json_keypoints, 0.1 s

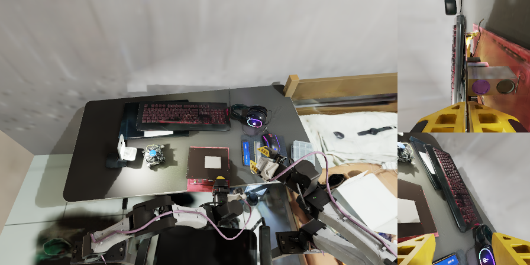R 265 -217 234, 73 66 -16, 57 -46 68, 50. L 257 -91 50, 99 -7 -15, -15 1 -99, 3. Camera -115 -6 972, 56 0 -83, -4 -100 -3
{"right": {"points": [176.9, -296.0, 254.0, 245.0, -200.7, 210.6, 284.5, -232.7, 258.0]}, "left": {"points": [139.0, -82.9, 68.1, 255.5, -90.7, 38.4, 259.0, -91.0, 60.7]}}

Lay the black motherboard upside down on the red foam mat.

{"right": {"points": [176.8, -295.8, 254.1, 244.9, -200.6, 210.4, 284.6, -232.8, 258.1]}, "left": {"points": [139.4, -83.4, 46.3, 255.3, -92.5, 14.9, 258.8, -93.3, 34.6]}}
